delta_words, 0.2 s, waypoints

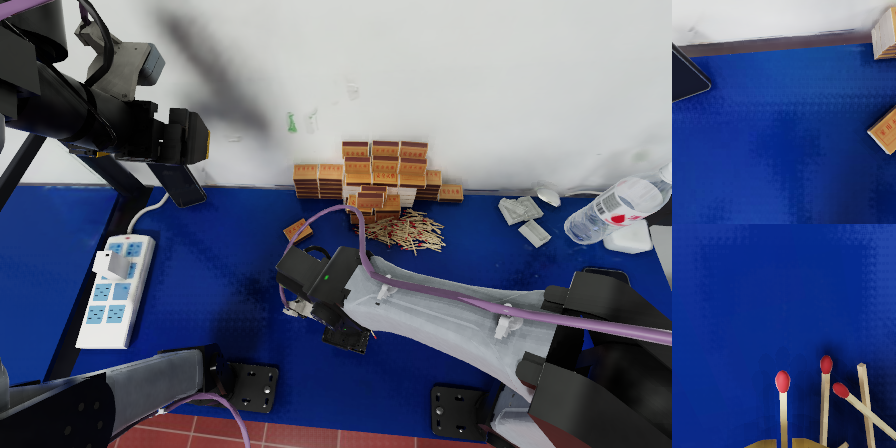R -1 601 99, 3 100 -2, 32 1 95, 0. L -246 325 286, 7 88 46, 99 0 -13, 93. Camera 628, -5 89 45, 100 5 0

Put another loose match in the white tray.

R right 20 up 20 away 20 ccw 11 tipright 4 close 1 L right 0 open 1
